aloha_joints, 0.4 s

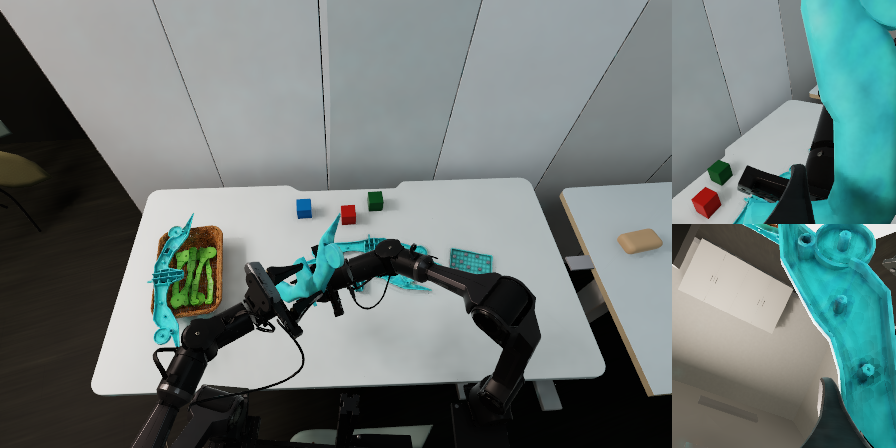R joints 40 104 -70 87 52 39, 220 125 284, -16 94 -31, -86 -28 -42, 37. L joints -17 42 -33 -83 41 93, 185 100 399, 53 -84 -16, -85 -51 -10, 63. Camera -147 49 1095, 56 -2 -83, -6 -100 -2
[-0.301, 0.726, -0.580, -1.452, 0.712, 1.629, 0.63, 0.694, 1.813, -1.221, 1.518, 0.899, 0.684, 0.37]

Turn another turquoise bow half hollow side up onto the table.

[-0.095, 0.645, -0.591, -1.353, 0.933, 1.533, 0.64, 0.694, 1.813, -1.221, 1.518, 0.897, 0.684, 0.00]
